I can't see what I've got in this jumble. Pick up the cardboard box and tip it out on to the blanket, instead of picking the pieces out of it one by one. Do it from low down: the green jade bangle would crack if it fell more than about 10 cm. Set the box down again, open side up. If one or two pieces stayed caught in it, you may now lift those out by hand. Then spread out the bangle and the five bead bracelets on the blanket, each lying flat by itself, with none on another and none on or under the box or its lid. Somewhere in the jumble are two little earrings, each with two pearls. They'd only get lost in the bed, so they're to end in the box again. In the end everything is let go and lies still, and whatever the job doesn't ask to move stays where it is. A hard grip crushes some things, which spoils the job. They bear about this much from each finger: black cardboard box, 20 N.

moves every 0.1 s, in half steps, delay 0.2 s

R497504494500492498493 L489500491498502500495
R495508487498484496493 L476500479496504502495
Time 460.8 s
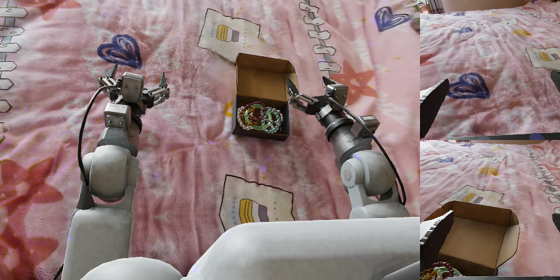C561 R592674394477525594597500523101e625669233 L490671385508525597600498493101e482669221

R497522475495470489477e592470507 L445500455494508503484e428466461
R492528467496458485481e615458516 L425500439490512503486e410450445
R494536463496452483468 L404500426487514509476
R493538461494450483477 L403498422487514507483
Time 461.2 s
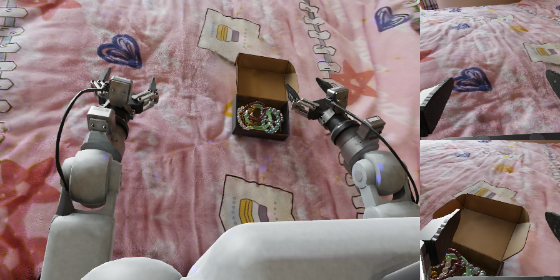C561 R590676390462527589592497540085e636665235 L484672379513528595599497487090e474665217

R496538463494450481468 L397500419487514507475
R494532467496450483478 L397502419487514507483
R492534465496450485482 L393504419485514508475
R494536465494450483492 L395506419485514506482e443420457
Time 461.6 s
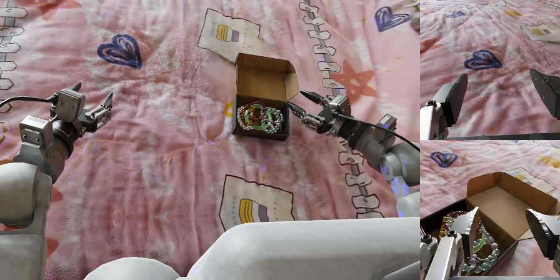C561 R587683381436536568569489571048e656656242 L467671364523537590597499475062e459652205

R494536467494450483491 L398504425487512507476
R492534469496450483494 L402508426487510507484
R493536471496452483492 L428506447489508505486
R493534471496454485494 L450504466494504503493
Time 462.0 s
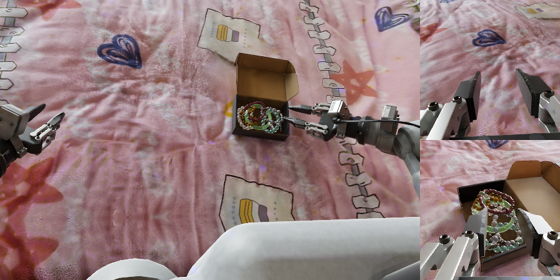C561 R584689372420546538536486592033e666649257 L448671348532546583593500464034e448638198

R496524481497466490494 L478502485
R497516490499478492500 L489502495
R498508496498490496500
Re507490511
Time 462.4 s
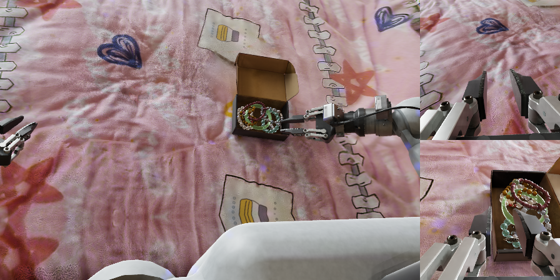C561 R582695367417554513507487599026e667646270 L440672342533550580592500462024e445633196

Re507492505
hold
hold
hold
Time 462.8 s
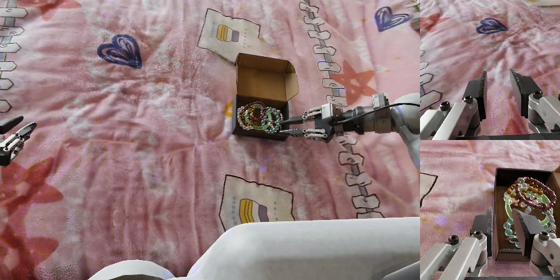C561 R582696366417555510504487599025e668645273 L440672342533550580592500462024e445632196

R492506501
R482514500
R466528496500500500494
R456538495498498500494
R464536496498498502493e488508513
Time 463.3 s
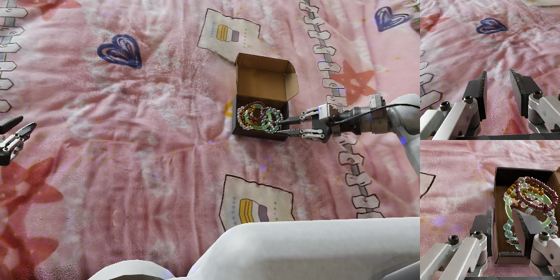C561 R580698366417555511504487599024e667646273 L439672342533550580592500462024e445632196

R480528502e495502509
R492526501
R492524501
R492514499500500500494
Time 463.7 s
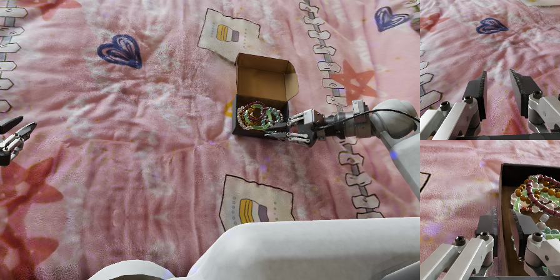C561 R574704366417555510504488599017e664648275 L439672342533550580592500462024e445632196

R496504500500500500494
R498500500500500500492
R498500500500500500494
R498500500500500500495
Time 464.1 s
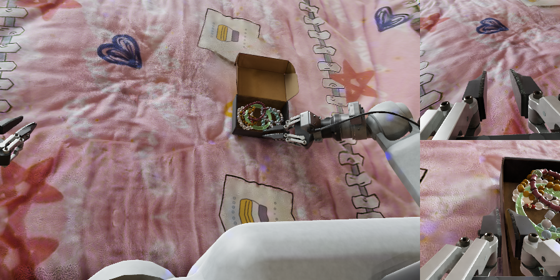C561 R573706366417555510504488599011e663649275 L439672342533550580592500462024e445632196

hold
R498494500
R498488500500500504500
R500474500501500508500
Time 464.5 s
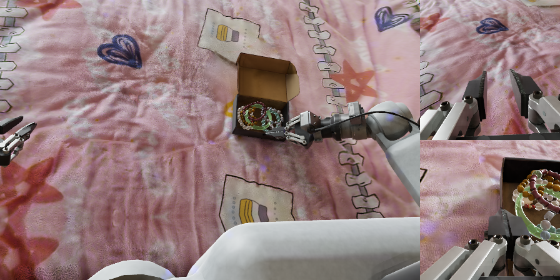C561 R573706366417555510504488599002e663649275 L439672342533550580592500462024e445632196

R502462502503500510500
R502468500503500508500e514488498
R502476500501500506500e514488500
R502490498
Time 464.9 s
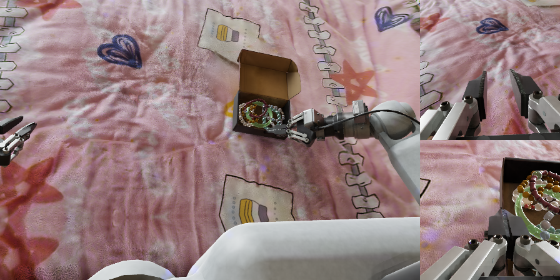C561 R573702366414550510504487599002e664649275 L439672342533550580592500462024e445632196

R500492502
R500494502
R500494502
R500496500
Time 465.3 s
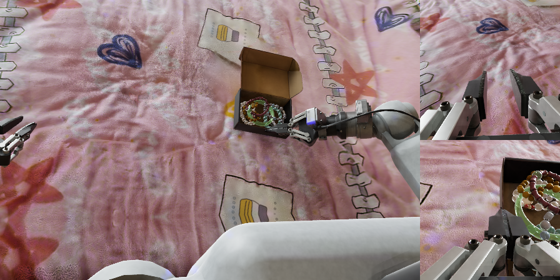C561 R573700366413549510504487599002e665647275 L439672342533550580592500462024e445632196

R500496500
R502496500
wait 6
R482496496504502504500
R466492494507504509500
R430490482521504511500
R402490474535506512500
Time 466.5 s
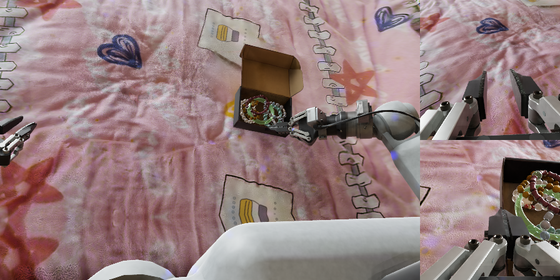C561 R571699366413547512506485599002e665648273 L439672342533550580592500462024e445632196

R393498465542502501500
R403512466546502487500
R417504472547498479500
R427502471543496475500
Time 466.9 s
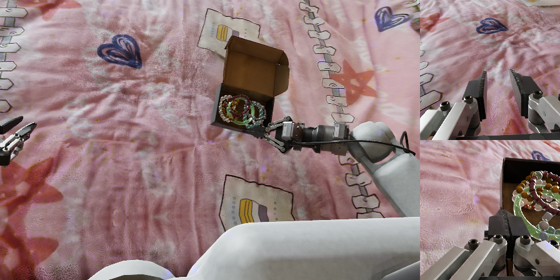C561 R557699364412541525510464593002e662652265 L439672342533550580592500462024e445632196

R436488480540494470500
R438480479536490470500
R441470485534488466500
R447468488531488463500
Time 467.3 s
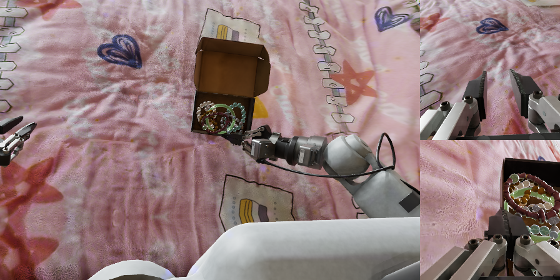C561 R543701360422549539495433574002e659655262 L439672342533550580592500462024e445632196

R451468488526486467500
R457472489522484470500
R461478491521484474500
R462478494523482477500
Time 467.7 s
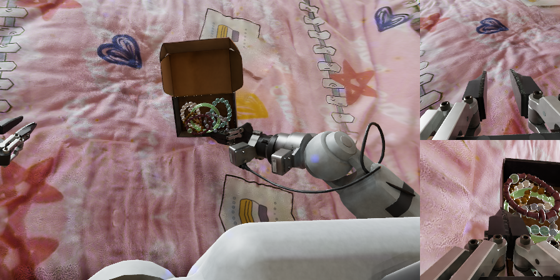C561 R535697357433561543470425559002e656656269 L439672342533550580592500462024e445632196

R472486499522482482500
R479488508522484486500
R490494515520486488500
R492494517520484488500
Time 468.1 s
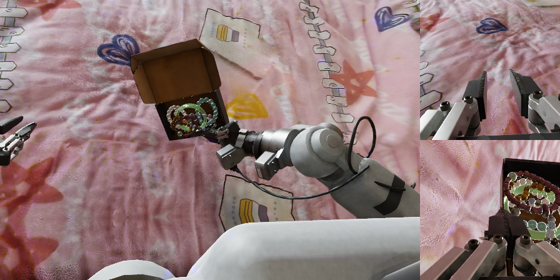C561 R529694357438564545451423542002e653656278 L439672342533550580592500462024e445632196

R495496524522486488500
R497498528522486488500
R499502528521486490500
R500502534521486490500
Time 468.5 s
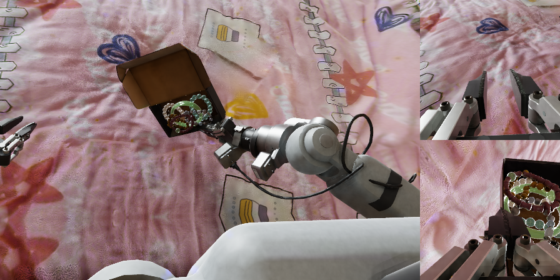C561 R528693360438563547441423525002e653655282 L439672342533550580592500462024e445632196

R500504534521486490500
R499502538523486491500
R503504541523486491500
R505502545523486491500
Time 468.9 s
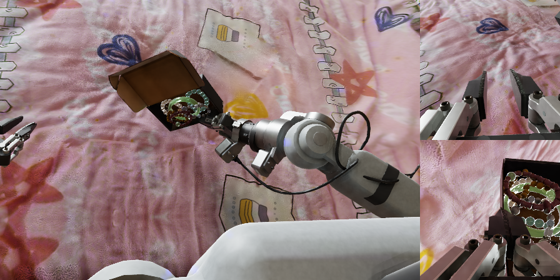C561 R527693366437559550434425506002e654652286 L439672342533550580592500462024e445632196

R508502555523486493500
R509502559523488495500
R514506568523490495500
R516510572525490497500
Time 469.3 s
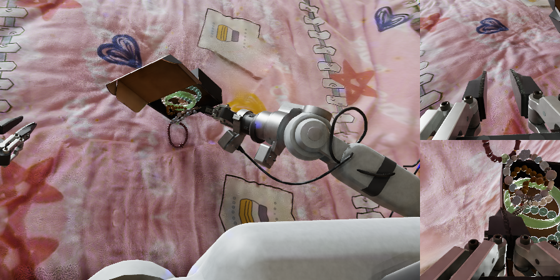C561 R528693375434554552431429486002e655650290 L439672342533550580592500462024e445632196

R519514575525490497500
R522518573523492497500
R520516573523492497500
R518516571525492497500
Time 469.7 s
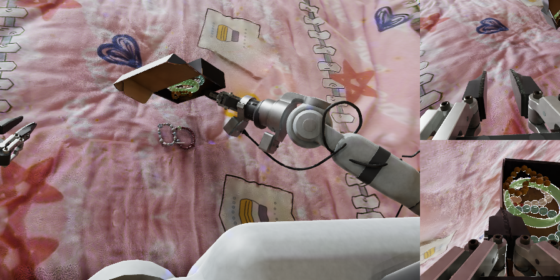C561 R530694389430546556432434468002e655647294 L439672342533550580592500462024e445632196

R514510566527492497500
R515508564527492495500
R512504552523494497500
R509500541518496498500
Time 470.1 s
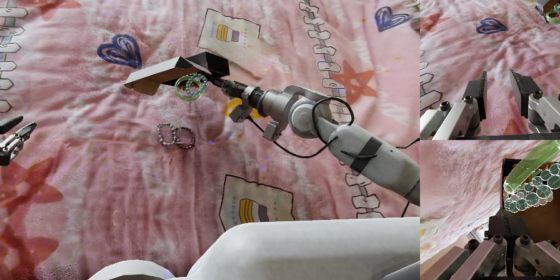C561 R533695402427536558433443452002e653646298 L439672342533550580592500462024e445632196

R504504521508498497500
R499504508
hold
R496502500
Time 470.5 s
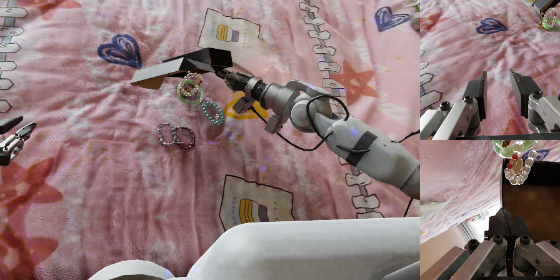C561 R535695409427532560434449446002e652645301 L439672342533550580592500462024e445632196

hold
hold
hold
hold
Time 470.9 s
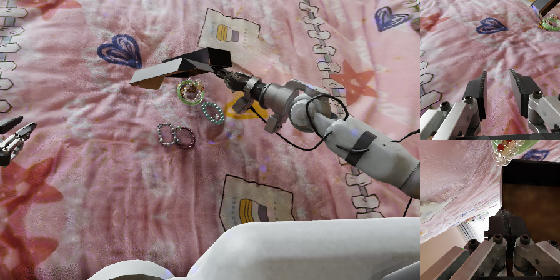C561 R535695409427532560433449445002e652645301 L439672342533550580592500462024e445632196

hold
R505488507493504505500
R509478513485506508500
R520464515472514517500
R535456514461520526500
R540468499454522531500
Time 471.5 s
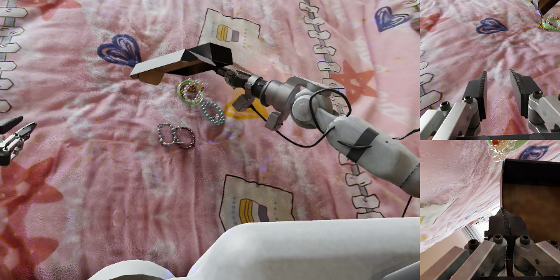C561 R535693410427534560434441453002e652645301 L439672342533550580592500462024e445632196

R542486485454524533500
R540498472454526533500
R538504468454526533500
R536504466456528535500
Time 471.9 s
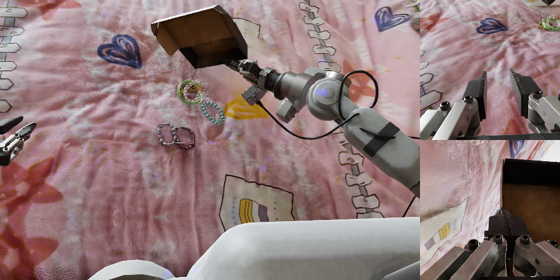C561 R542688410429537560444419482002e655646297 L439672342533550580592500462024e445632196

R538506466456528535500
R535510460458526535500
R537510462458528535500
R535516458457530537500
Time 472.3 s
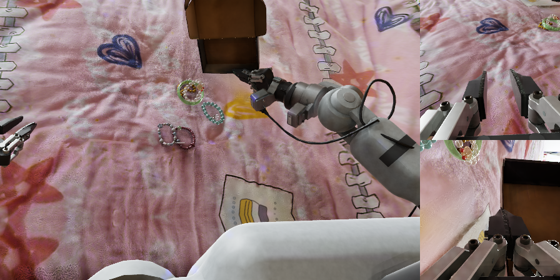C561 R550689403431540561470408526002e658649287 L439672342533550580592500462024e445632196

R535516458459530537500
R533520456459528537500
R533518458461530538500
R533510458461532540500
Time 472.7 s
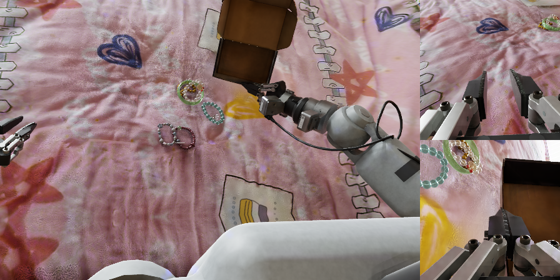C561 R557692395434540563505418557002e660651275 L439672342533550580592500462024e445632196

R529502455461530540500
R529496455463530540500
R532494453463532540500e488512418
R532508449460532535500
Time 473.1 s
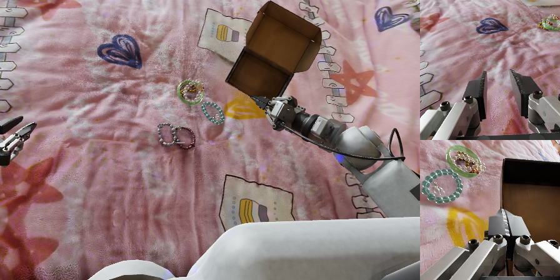C561 R564694387437540566540444572002e661654261 L439672342533550580592500462024e445632196

R534518450456534531500
R529530461455532519500
R522538468454528511500
R512526485471518505500
